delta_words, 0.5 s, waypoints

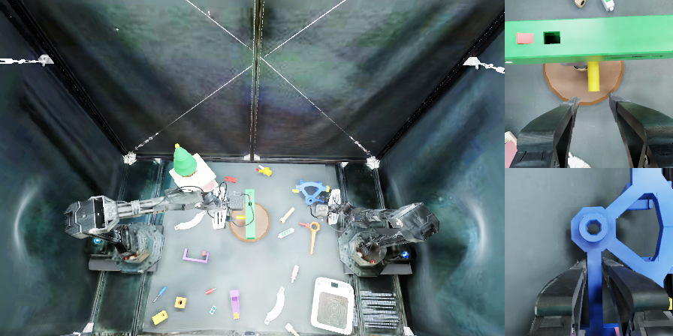R 325 1227 433, -48 71 52, 4 -57 82, 14. L -53 1078 322, 52 86 3, 3 1 -100, 29. Camera 1256, 2 90 44, 100 -2 0

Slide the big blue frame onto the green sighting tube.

R left 16 up 34 near 5 cw 1 close 14 L right 8 up 25 near 42 tipnear 1 cw 9 tipleft 2 open 1
